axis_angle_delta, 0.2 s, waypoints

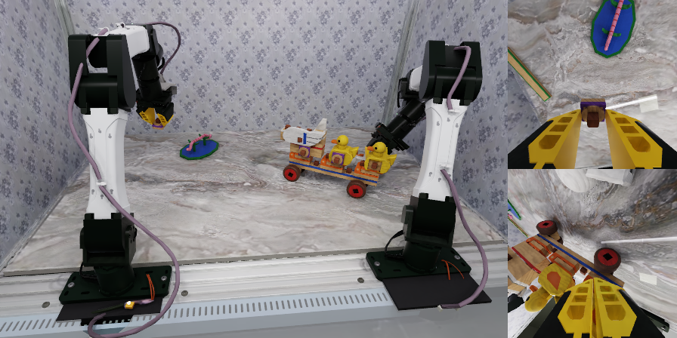R 320 -324 91, -11 66 -75, -42 -71 -56, 0. L 440 280 176, 23 -1 -97, -29 -95 -6, 30. Camera -441 78 510, 86 -8 -50, -9 -100 0

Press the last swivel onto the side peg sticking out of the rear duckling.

right position: -2.3 -0.6 -0.2; rotation: -0.67 -0.71 -0.20 1.8
left position: -0.5 -6.0 7.0; rotation: -0.08 -0.97 0.25 16.9; gripper: 0.0
